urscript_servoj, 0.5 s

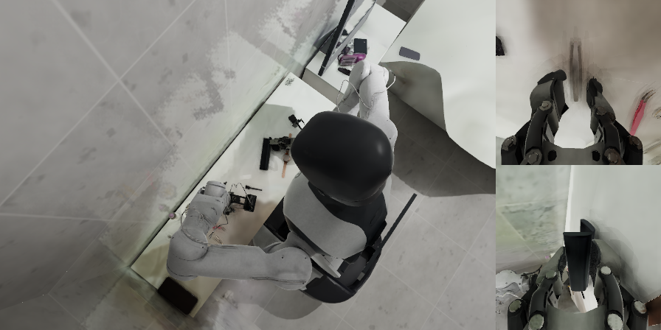R joints -14 -33 -56 -120 43 -34 -56, 306 -142 31, 81 48 -33, -26 -20 -94, 31. L joints -26 -57 58 -110 83 -38 10, 268 188 22, -23 -12 -97, -46 89 0, 25. Camera 144 247 1383, 13 -17 -98, -78 -62 0
servoj([-0.2358, -0.5722, -0.9693, -2.0905, 0.7530, -0.5990, -0.9819]) # right
rq_move(190) # right
servoj([-0.4545, -0.9896, 1.0043, -1.9257, 1.4507, -0.6625, 0.1675]) # left
rq_move(202) # left

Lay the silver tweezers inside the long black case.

rq_move(219) # right
servoj([-0.4406, -1.0263, 1.0295, -1.9089, 1.4352, -0.6249, 0.1611]) # left
